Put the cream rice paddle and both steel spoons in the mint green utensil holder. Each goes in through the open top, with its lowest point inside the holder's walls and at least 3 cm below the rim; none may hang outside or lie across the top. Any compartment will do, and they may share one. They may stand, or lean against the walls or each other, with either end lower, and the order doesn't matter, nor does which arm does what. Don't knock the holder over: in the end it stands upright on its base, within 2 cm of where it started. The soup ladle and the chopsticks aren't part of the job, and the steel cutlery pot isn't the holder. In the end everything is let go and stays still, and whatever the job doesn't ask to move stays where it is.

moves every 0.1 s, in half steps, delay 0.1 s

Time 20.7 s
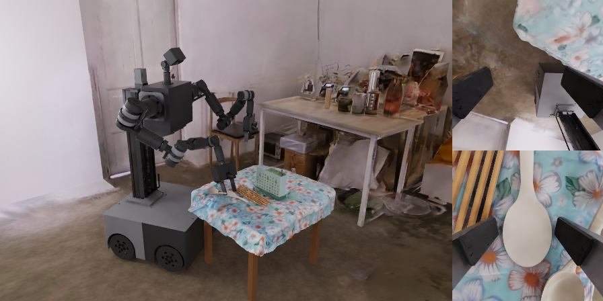C520 R506720684527590467436491424068e442643658 L537681811495600500471498404086e503651841

R500502500500500500493
R500502500500500500493
R500500500500500500493
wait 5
R500492500
R500482500
R507462502508508497490
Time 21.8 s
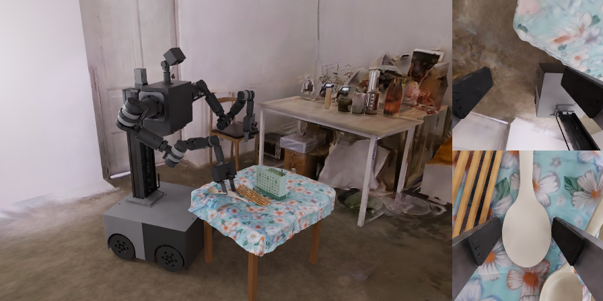C520 R506719684527590467436491424063e443642657 L537681811495600500471498404086e503651841

R516446503513516495490
R529430504524528491490
R537420508536538487490
R545416507543546485490
R554412508548552485490
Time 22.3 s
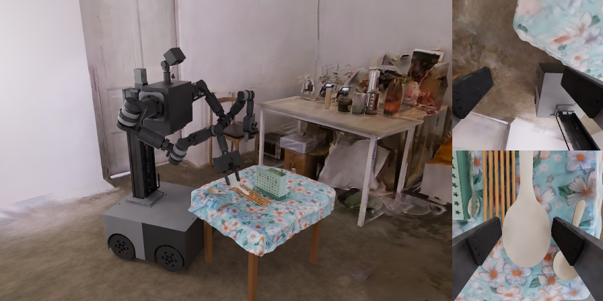C520 R512702686528594481419513443063e445638651 L537681811495600500471498404086e503651841

R554414508550552484490
R555412510549552483490
R556412508549552483490
R555412510549552483490
R554422508549552483490
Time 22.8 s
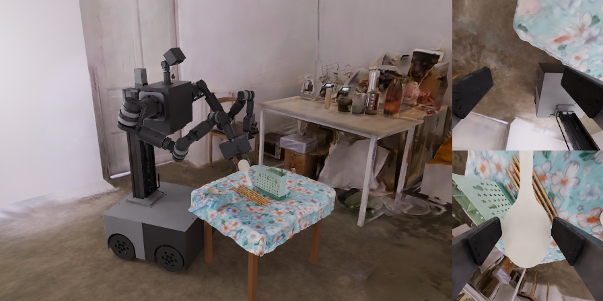C520 R526678688540591510408540502063e446636644 L537681811495600500471498404086e503651841

R558426509549554483490
R563442509549552483490
R563454511549552483490
R563466509547552483490
R565470509549552483490
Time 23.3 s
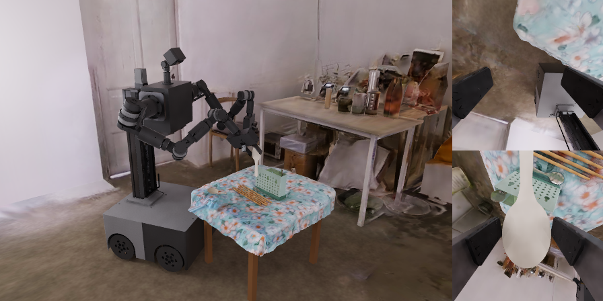C520 R543661690563574523433537565063e444639645 L537681811495600500471498404086e503651841

R563472509549552483490
R563474511547552483490e493510522
R557476511543546485490e500500517
R550478508535538485490
R535484502522528490490
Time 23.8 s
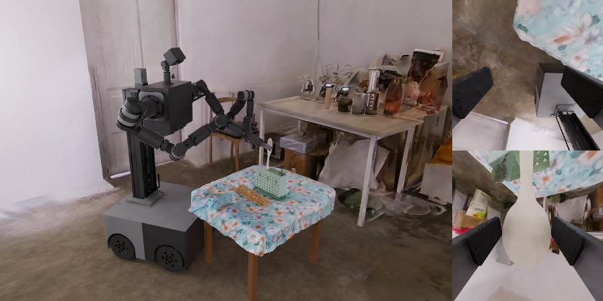C520 R560654692583553516477506597063e442644651 L537681811495600500471498404086e503651841

R522490503513516495490
R511496500508508497490e508490487
Re505492479
hold
hold
